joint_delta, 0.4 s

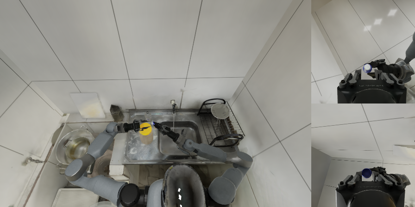R joints -10 44 -46 122 154 7 -18, 433 103 362, 42 83 36, 16 32 -93, 26. L joints 171 16 -121 -92 -89 -47 68, 431 140 358, -3 -96 28, -85 -13 -51, 35. Camera -55 77 1184, 63 2 -77, 0 -100 -2

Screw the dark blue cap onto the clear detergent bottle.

R500500500500500500500489 L503517482501522500485499
